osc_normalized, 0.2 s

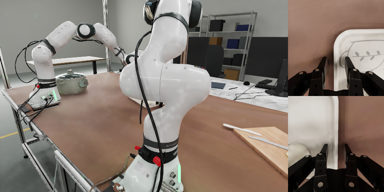R 502 -113 22, 2 16 -99, -23 -96 -16, 36. L 626 166 20, -5 -17 -98, -23 -96 17, 36. Camera -379 -819 469, 68 66 -33, 70 -72 0

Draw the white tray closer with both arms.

[0.001, -0.001, 0.001, -0.001, 0.002, -0.004, 1.00, 0.000, 0.000, 0.000, 0.000, 0.000, 0.000, 1.00]
